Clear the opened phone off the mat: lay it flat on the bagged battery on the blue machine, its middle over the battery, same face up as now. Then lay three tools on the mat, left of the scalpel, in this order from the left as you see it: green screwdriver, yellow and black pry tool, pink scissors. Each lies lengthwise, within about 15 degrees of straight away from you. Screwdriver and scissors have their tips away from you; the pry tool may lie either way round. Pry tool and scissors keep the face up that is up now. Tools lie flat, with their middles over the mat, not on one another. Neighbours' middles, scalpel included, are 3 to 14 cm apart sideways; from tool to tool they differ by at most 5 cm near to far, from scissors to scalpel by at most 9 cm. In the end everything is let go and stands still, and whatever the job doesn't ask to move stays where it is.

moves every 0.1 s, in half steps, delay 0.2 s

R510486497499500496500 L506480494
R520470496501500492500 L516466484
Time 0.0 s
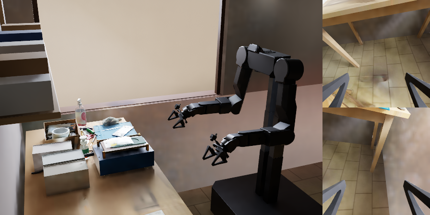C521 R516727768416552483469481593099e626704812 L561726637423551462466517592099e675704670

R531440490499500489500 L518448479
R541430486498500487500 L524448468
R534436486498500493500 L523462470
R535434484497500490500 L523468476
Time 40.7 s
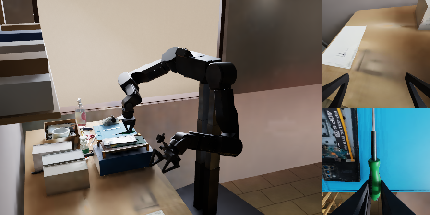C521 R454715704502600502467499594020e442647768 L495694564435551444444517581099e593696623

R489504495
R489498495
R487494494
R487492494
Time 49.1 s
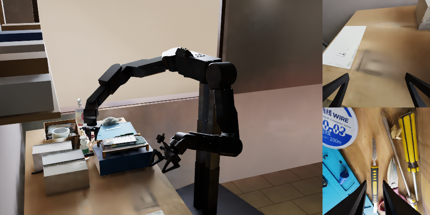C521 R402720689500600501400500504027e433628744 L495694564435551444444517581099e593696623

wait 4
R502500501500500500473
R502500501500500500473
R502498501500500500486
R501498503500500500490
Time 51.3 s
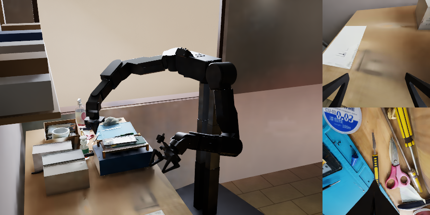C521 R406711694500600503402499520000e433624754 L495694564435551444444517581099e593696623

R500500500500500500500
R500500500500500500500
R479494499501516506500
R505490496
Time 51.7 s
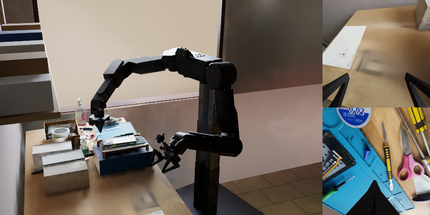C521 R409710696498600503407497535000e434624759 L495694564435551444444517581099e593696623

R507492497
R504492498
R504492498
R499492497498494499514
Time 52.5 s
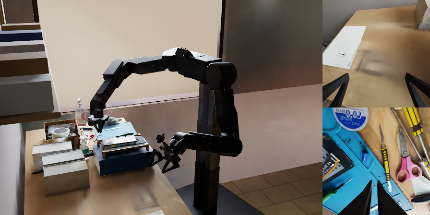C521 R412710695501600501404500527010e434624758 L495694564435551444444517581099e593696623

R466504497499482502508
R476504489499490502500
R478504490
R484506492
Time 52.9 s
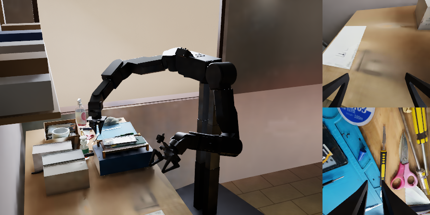C521 R408713696503600499401503510023e434624757 L495694564435551444444517581099e593696623

R488508492
R493510493
R494512494
R495508497
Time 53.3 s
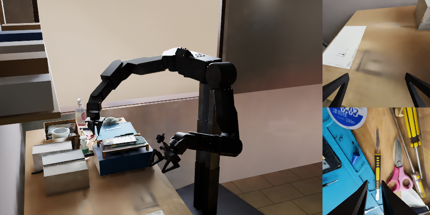C521 R406714695501600499401501511023e433625755 L495694564435551444444517581099e593696623

R496502495
R496500495
R496500495
R496500495
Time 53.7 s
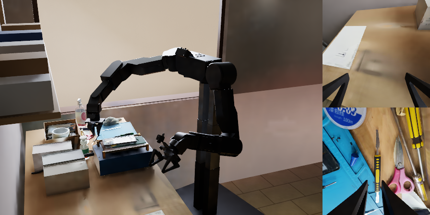C521 R406716695501600499401501511023e433625754 L495694564435551444444517581099e593696623

R498498496
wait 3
R496504500
R491508499
R493510500
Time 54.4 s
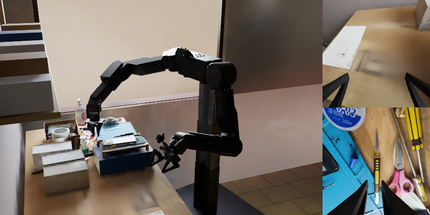C521 R406716694501600499401501511023e433626754 L495694564435551444444517581099e593696623

R498512503
R501512503
R502514501
R502514501
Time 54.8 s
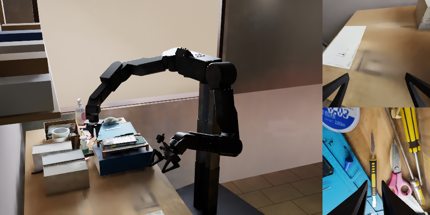C521 R404718694500600499401500511023e433626752 L495694564435551444444517581099e593696623

R503508502
R502504504
hold
hold
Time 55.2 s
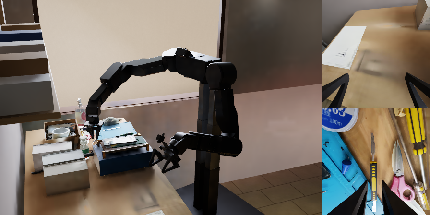C521 R405720694500600499401501511023e433627751 L495694564435551444444517581099e593696623

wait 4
R499498502500502500476
R499498502500502500476
R499498502500502500489
R501498503500500500490
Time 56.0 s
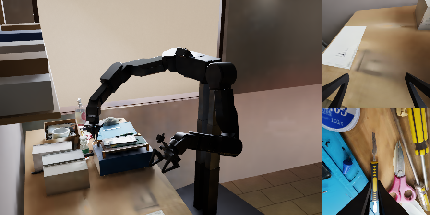C521 R405720694501600499401501511010e433628751 L495694564435551444444517581099e593696623

R499498502500500500490
R499498502500500500490
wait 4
R502474501
R502450501
R514430504497508501490
R519418503496516502490
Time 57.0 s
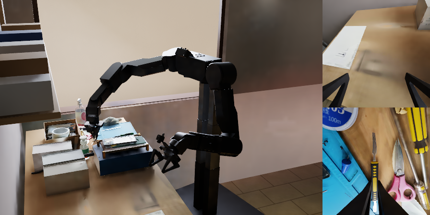C521 R405719695501600501401501511010e433627752 L495694564435551444444517581099e593696623

R534434503494524501490
R543456497493530500490
R555470500494530498490
R558478506496532500490
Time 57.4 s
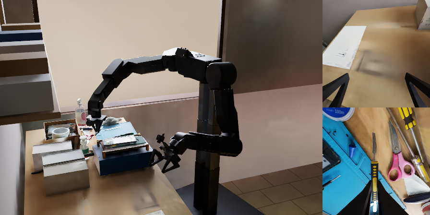C521 R409710699500600502405499532010e434623761 L495694564435551444444517581099e593696623

R563488512497532498490
R566490512496532495490
R563486510495532497490e513514535
R560484510494532498490
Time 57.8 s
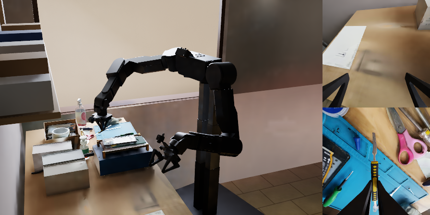C521 R418710702500600503418498558010e436625767 L495694564435551444444517581099e593696623

R562486511495532497490
R560486510495532497490
R558484509494532498490
R560486510497534498490
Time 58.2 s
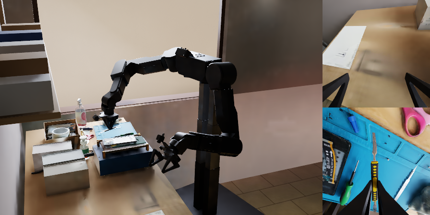C521 R427710706500600502438498578010e438628772 L495694564435551444444517581099e593696623

R556488510497532498490
R552492505495532497490
R544502502495524497490
R535510497494512498490
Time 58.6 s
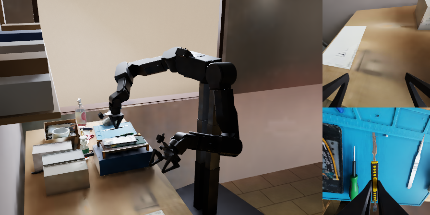C521 R435710710500600503459498591010e440632774 L495694564435551444444517581099e593696623

R527508496496508500490
R519508489
R514506483495496497490
R511506483495496497490
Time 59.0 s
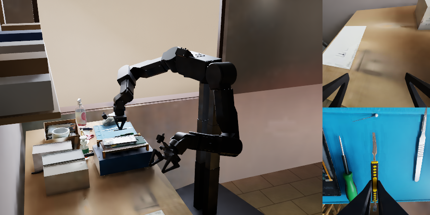C521 R440714713499600503470497595010e442638777 L495694564435551444444517581099e593696623

R506504487
R503506488
R503506488
R503506488
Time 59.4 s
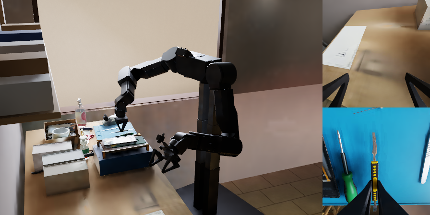C521 R441716712500600502469499595010e443640777 L495694564435551444444517581099e593696623

R502500489
R501494487
R500490486
R500490486
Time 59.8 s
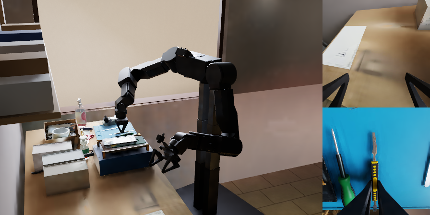C521 R441719713501600502469498595010e443641776 L495694564435551444444517581099e593696623

R500490486
R500490486
R500492488
R500492493
R500494496
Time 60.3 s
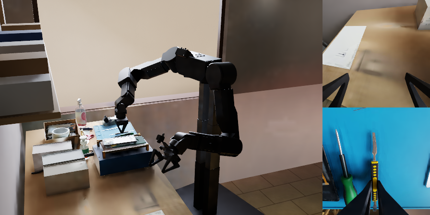C521 R442718712501600501469499595010e443642776 L495694564435551444444517581099e593696623

R500494496
R500496496
R499496497
R500496500
R500496500
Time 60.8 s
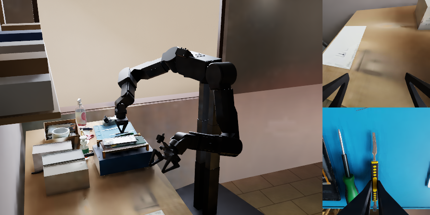C521 R442718711501600500468500595010e443642776 L495694564435551444444517581099e593696623

R500496500
R497496501
R497496501
R497496501
R500496500
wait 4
R499504502
R499510502
R502510501
R502510504
R503508502501502498514
R505508503501502498514
R505508503501500498513
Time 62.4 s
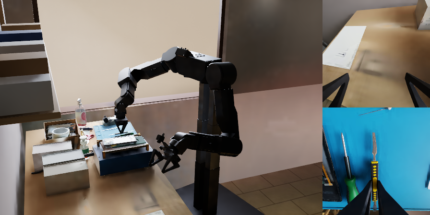C521 R441718710500600499468501595011e443642776 L495694564435551444444517581099e593696623

R507510504
R507508504
R505504503
R502502501
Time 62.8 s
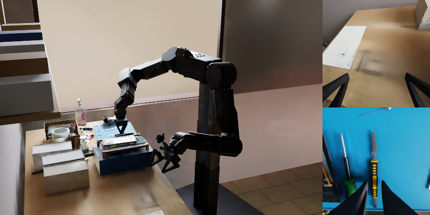C521 R441719711500600499469501595023e443642776 L495694564435551444444517581099e593696623

R500476500
R500454500
R484426492498494503500
R473408487494488506500
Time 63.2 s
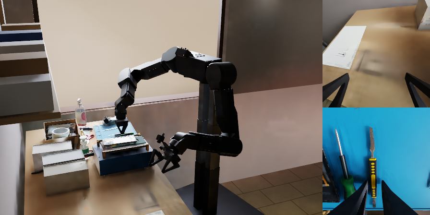C521 R442718711502600501470500595023e443640776 L495694564435551444444517581099e593696623

R461430494492480509500
R461460498490470512500
R463484502492466509505
R454488501492468509505
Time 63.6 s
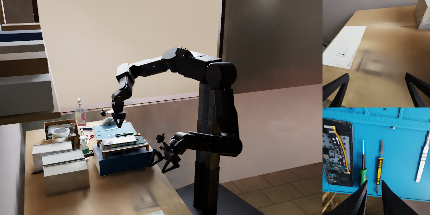C521 R438706706500600494455505589023e441633777 L495694564435551444444517581099e593696623

R440488501492472512505
R437490502492472512500
R437492502492472512500
R436492504492472512500e506488516
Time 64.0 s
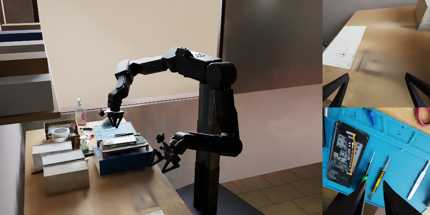C521 R433705703499599486434509575029e441629779 L495694564435551444444517581099e593696623

R436492504492474512500e506492513
R435492501491474511500
R438498503492472509506
R434494503492474509506
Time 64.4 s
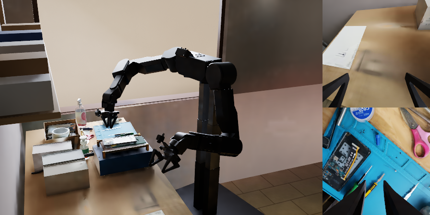C521 R424705699497598478416510554029e441628780 L495694564435551444444517581099e593696623

R433490497491474511506
R432488492490472512500
R439490484490470512500
R440492485491470511500
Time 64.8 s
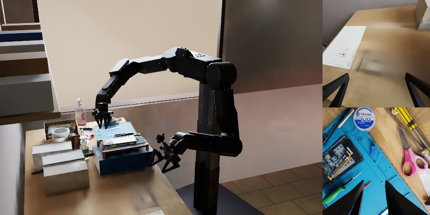C521 R415706699499595470406509532036e441627779 L495694564435551444444517581099e593696623

R443494489491470511504
R441498493491472511505
R449502494492472509505
R452506493492474509500
